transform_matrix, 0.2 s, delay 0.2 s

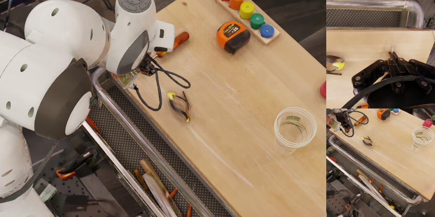R 444 219 25, 5 9 -100, -4 100 9, 5. Camera 73 -373 1231, 26 34 -90, 80 -61 0
matrix: -0.998 -0.038 0.045 0.444 -0.033 0.996 0.089 0.219 -0.048 0.087 -0.995 0.025; gripper: 0.005

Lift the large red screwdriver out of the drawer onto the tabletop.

matrix: -0.998 -0.035 0.051 0.449 -0.030 0.995 0.091 0.219 -0.054 0.089 -0.995 0.018; gripper: 0.000
